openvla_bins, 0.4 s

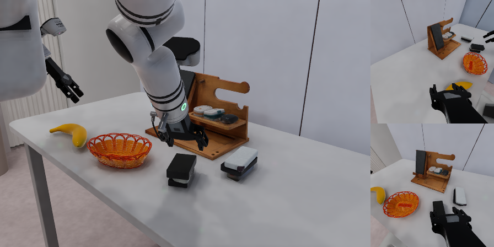R 1 42 643, 17 49 86, 96 10 -25, 61. L -338 -87 942, 57 74 36, 12 35 -93, 61. Camera 371, 0 -94 -35

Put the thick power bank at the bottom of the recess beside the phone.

119 136 112 129 116 124 255 128 128 128 128 128 128 255
